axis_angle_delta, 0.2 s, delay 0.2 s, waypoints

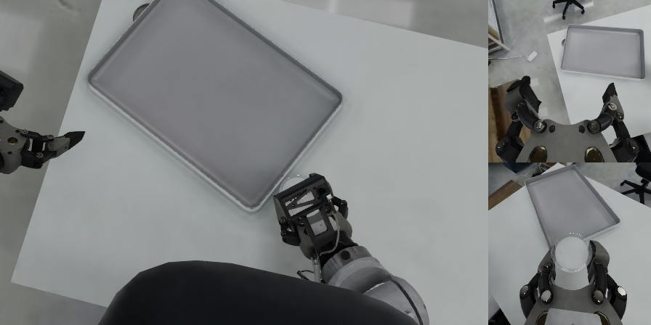R 351 -26 112, 64 58 -51, 67 -75 -1, 58. L 360 348 210, 78 -21 -58, -27 -96 -2, 121. Camera 181 11 1033, 21 5 -98, 25 -97 0

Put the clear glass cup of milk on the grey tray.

right position: 5.3 5.4 0.0; rotation: 0.24 -0.58 -0.78 0.7; gripper: 1.6
